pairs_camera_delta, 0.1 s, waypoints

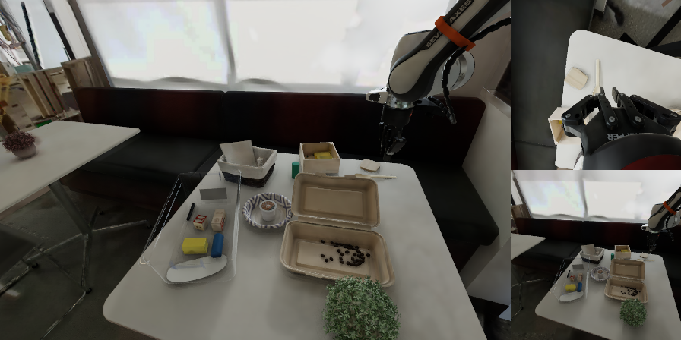R 423 -50 758, 9 82 56, -5 57 -82, 23. Camera 518, -7 -83 -56

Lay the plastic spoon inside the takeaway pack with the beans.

position x=+36 y=+9 z=+24 rotation rx=-0.8 ry=-3.0 rz=-0.8 grip=+1
